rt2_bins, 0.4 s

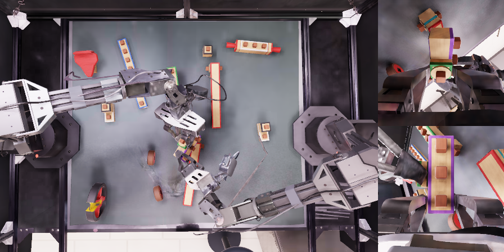R -55 16 119, 70 47 -54, -38 -39 -84, 31. L -17 9 139, -66 -15 -74, -40 -76 51, 30. Camera 0 -1 846, 4 -1 -100, -1 -100 1

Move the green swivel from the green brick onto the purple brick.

0 130 129 129 128 127 128 255 125 128 125 130 129 127 31
